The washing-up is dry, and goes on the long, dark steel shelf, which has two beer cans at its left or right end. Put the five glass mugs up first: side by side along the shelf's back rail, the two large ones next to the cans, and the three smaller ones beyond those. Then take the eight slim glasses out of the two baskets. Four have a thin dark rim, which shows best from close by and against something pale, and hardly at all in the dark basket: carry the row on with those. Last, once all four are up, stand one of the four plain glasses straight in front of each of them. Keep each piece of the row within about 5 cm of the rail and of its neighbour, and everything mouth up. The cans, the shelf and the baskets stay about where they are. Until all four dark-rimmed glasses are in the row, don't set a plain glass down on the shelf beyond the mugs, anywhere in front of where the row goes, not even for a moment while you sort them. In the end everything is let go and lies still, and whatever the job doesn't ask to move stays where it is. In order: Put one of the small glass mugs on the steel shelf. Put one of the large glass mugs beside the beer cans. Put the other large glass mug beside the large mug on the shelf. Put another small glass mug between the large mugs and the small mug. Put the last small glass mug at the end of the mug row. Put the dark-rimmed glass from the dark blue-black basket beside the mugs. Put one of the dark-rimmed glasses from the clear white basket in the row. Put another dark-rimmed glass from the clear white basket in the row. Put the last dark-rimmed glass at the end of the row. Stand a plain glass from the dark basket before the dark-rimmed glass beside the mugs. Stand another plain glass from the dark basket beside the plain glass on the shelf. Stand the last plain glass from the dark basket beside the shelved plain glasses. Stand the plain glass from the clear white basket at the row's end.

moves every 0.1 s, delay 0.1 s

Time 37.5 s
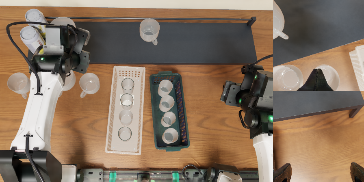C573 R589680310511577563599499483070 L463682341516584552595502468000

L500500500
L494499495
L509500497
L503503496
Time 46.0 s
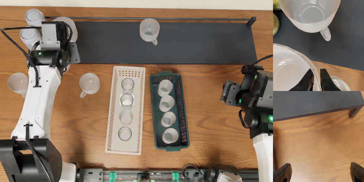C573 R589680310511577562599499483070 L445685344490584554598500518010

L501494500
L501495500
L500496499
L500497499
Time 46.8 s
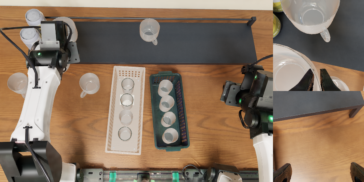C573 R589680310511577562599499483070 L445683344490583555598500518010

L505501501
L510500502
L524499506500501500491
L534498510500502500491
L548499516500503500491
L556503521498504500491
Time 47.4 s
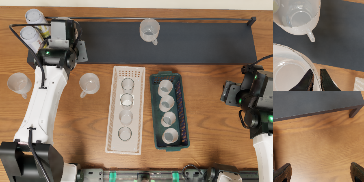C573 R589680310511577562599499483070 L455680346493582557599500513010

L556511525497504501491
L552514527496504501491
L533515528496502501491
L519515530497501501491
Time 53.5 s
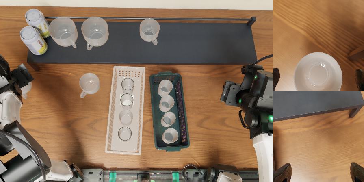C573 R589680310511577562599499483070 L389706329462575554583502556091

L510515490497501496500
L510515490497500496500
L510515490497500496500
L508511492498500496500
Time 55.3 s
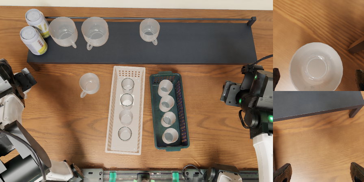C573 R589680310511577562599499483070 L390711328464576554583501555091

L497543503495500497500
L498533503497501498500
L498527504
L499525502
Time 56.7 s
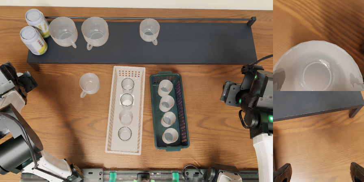C573 R589680310511577562599499483070 L389723329467580549583500555078

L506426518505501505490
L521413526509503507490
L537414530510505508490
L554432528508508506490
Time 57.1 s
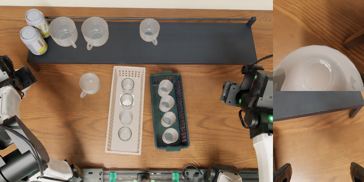C573 R589680310511577562599499483070 L395707330470582548585499553073

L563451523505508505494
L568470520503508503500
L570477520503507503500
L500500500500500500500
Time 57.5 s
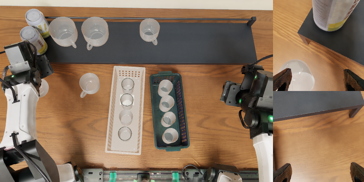C573 R589680310511577562599499483070 L419693336476580555591499541063

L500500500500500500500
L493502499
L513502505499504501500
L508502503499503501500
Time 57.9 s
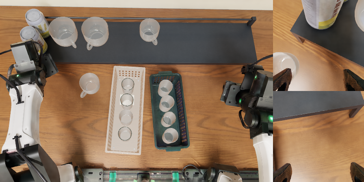C573 R589680310511577562599499483070 L421692335476580555591499542063

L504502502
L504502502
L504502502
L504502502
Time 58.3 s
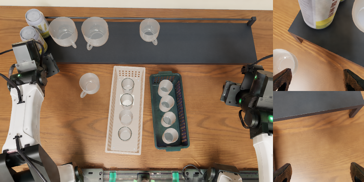C573 R589680310511577562599499483070 L422692336476580556591499541063

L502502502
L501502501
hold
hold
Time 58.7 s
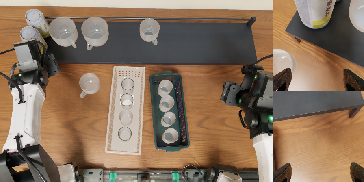C573 R589680310511577562599499483070 L423692336477580556592499540063

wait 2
L496504499500500500529
L493507497500500500529
L484515492500498501515
L475521487500496501500
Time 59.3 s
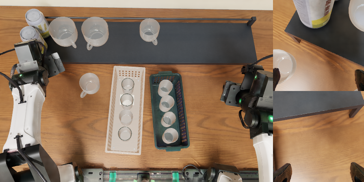C573 R589680310511577562599499483070 L422693336477579556592499539091

L464529480501494502500
L458534478501493502500
L462533477500495502500
L467530480500497501500
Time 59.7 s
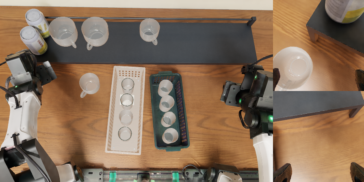C573 R589680310511577562599499483070 L411702331470577556589501546091

L478523485
L485517489
L493509495
L496505498
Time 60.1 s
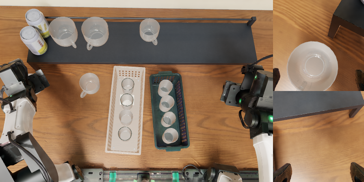C573 R589680310511577562599499483070 L404709326468577555588502547091

L497504498
L497504498
L497504498
L498504498
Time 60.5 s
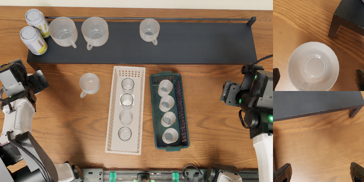C573 R589680310511577562599499483070 L403709326469577555588502547091

L498502499
hold
hold
hold
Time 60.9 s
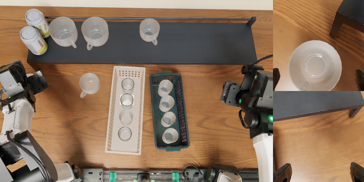C573 R589680310511577562599499483070 L403710326469578555588501547091

hold
L499504501
L498508502
L497518502
L496525503
L496527503
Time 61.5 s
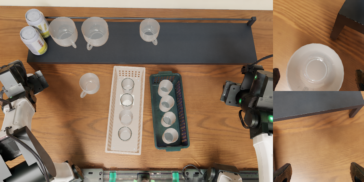C573 R589680310511577562599499483070 L402713327469576556588501547091

L497525503
L498519503
L499515503
L499512502
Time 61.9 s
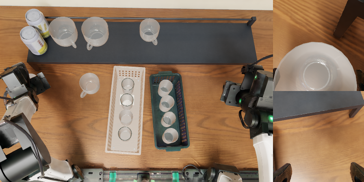C573 R589680310511577562599499483070 L400721329469577556588501547091

L499510502
L500507501499500500471
L500504500499500500471
L500500500499500500485
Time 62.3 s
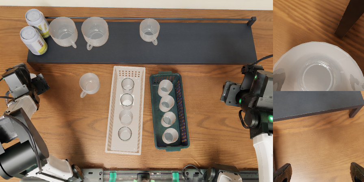C573 R589680310511577562599499483070 L400724329469577555588501547078

L500500500500500500485
L499496503500500500485
L497492506
L496479508
L495466511
L500444513502500502490
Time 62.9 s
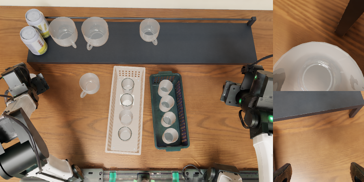C573 R589680310511577562599499483070 L400724329471580552588501547078

L504422516505500504490
L517406523510502506490
L529399531513504507490
L547414530512506506490
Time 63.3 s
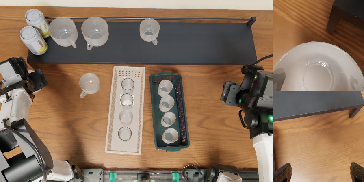C573 R589680310511577562599499483070 L405710329475584548590501544078

L557431528511506505490
L565449525509506503490
L567458524508505503490
L567462524509504503490
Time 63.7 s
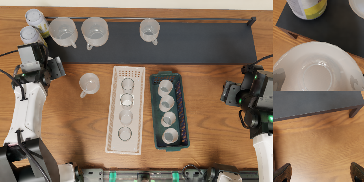C573 R589680310511577562599499483070 L427698336481583553595502531078

L567464524510503502490
L567468524509503501490
L568473524508503501490
L568479526506503501490
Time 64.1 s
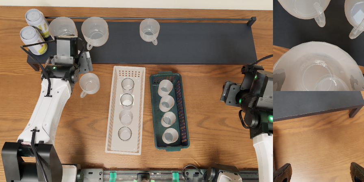C573 R589680310511577562599499483070 L453694341487581557598502519078

L569481526506503501490
L568479529507503500490
L568478530507503500490
L560478531507501499490
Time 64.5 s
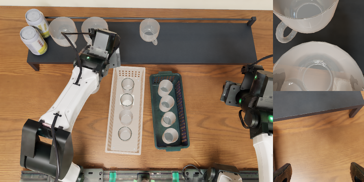C573 R589680310511577562599499483070 L478694348493581558600503508078

L552479532507500499490
L533480534507498499490
L518480536507498500490
L507485539506497500490
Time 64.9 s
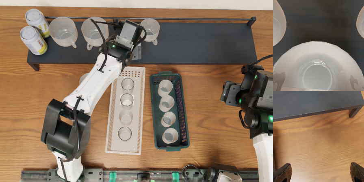C573 R589680310511577562599499483070 L495695356497581559600502503078

L502489543506497500490
L498491536506497500490
L496491526505498501490
L498485516505499500490
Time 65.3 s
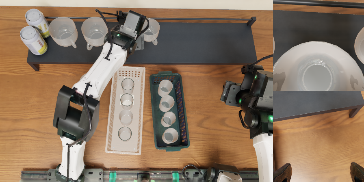C573 R589680310511577562599499483070 L497698367496581559600502504078

L501479512506500500490
L501477510506499499490
L501477509506499499490
L501477509506499499490
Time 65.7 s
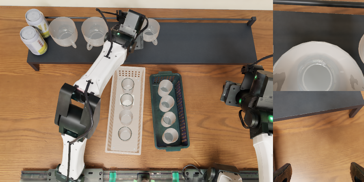C573 R589680310511577562599499483070 L496700368495581559600503504078

L501478509506499499490
L500482507505499500490
L499488504503499500490
L498492501
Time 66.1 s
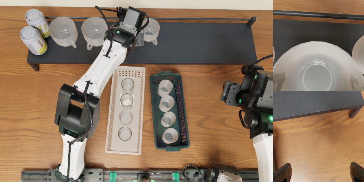C573 R589680310511577562599499483070 L497696370497579561600501504078

L498494501
L498496500
L498496500
L499496500
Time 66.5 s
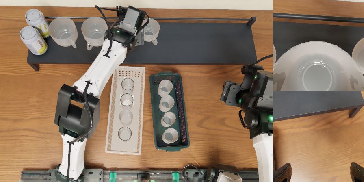C573 R589680310511577562599499483070 L497695370496578562600501505078

L500496500
L500496500
L500497500
L500498499
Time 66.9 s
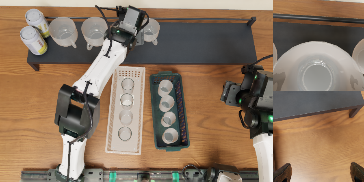C573 R589680310511577562599499483070 L497695370496578562600502505078

L500498499
L500498499
L500498499
L500498499
L500498499
L500498499
L500498499
hold
L500502502
L499505506
L499510509
L499514513
L501518514
L502523515
L503529514
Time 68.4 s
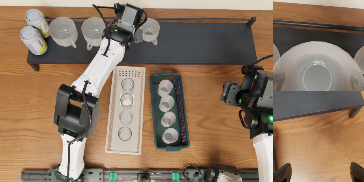C573 R589680310511577562599499483070 L496693373496576565600500506078

L503534513496501501490
L503533512496501501490
L503530512497502501490
L503526509498502501490
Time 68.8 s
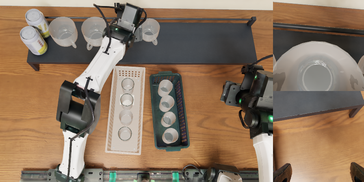C573 R589680310511577562599499483070 L495696376495576564600501507078

L504523507497502501490
L504523504496501501490
L504524504496501501490
L503525503496501501490
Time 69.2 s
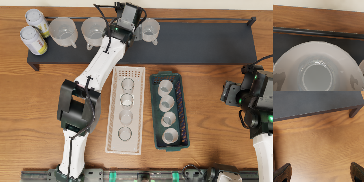C573 R589680310511577562599499483070 L496696377495575566600501506078

L503526502496501501490
L503523501496501501490
L503514501
L503503501499501499514
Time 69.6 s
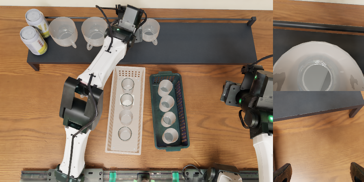C573 R589680310511577562599499483070 L496701377494577563600502506078

L503503499499501499511
L505495495500502499507
L506490490501503499500
L506486487
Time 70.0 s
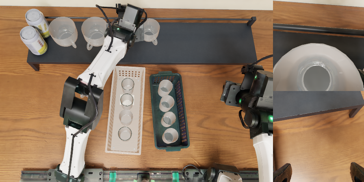C573 R589680310511577562599499483070 L496701378495577564600502506089

L504484483
L504473475
L504465468
L503464462
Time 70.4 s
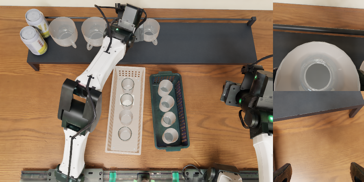C573 R589680310511577562599499483070 L496697376495576565600502505089

L500468460
L492484455501502500500
L485498451502503500500
L479510448505506501500
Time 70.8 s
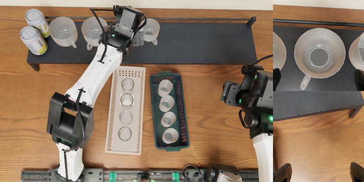C573 R589680310511577562599499483070 L495688366498574567600500503089

L475515447507508502500
L472520443507511502500
L467524443508513502500
L461529441509515502500
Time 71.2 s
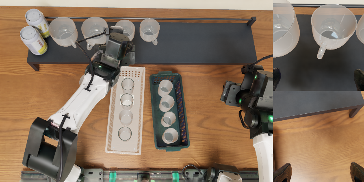C573 R589680310511577562599499483070 L487691351504564576600499496089

L460533439509516502500
L459538440509518502500
L462540442509519501500
L469540450504517501500
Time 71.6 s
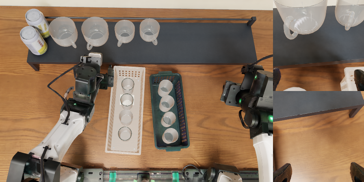C573 R589680310511577562599499483070 L469698336511549586599501487089

L479538457500516501500
L491527470499513500500
L498520476498511500500
L505515482498509499500
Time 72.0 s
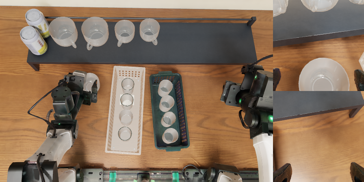C573 R589680310511577562599499483070 L458706327517546587598503479089

L507513485497507499500
L508512487497505498500
L506513487496503498500
L505513487496502498500
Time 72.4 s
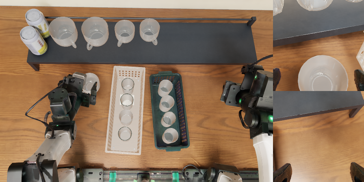C573 R589680310511577562599499483070 L458706326521545587597503475089

L504513487496502499500
L503509490497502499500
L502504494
L501501497
